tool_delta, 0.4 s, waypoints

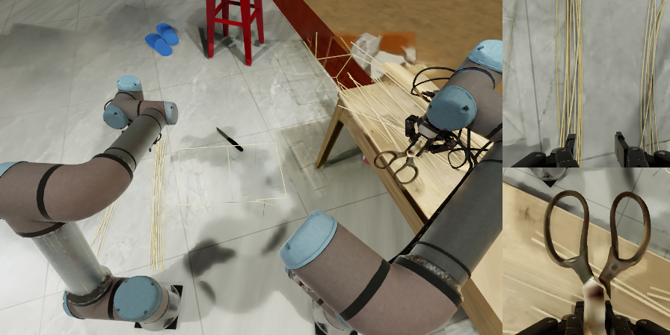R 484 596 470, 6 100 5, -64 0 77, 24. L -454 875 687, -14 98 -13, -97 -16 -16, 45. Camera 1043, 0 83 56, 100 0 0

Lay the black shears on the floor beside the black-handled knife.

R496502449500500500476 L500500500500500500499
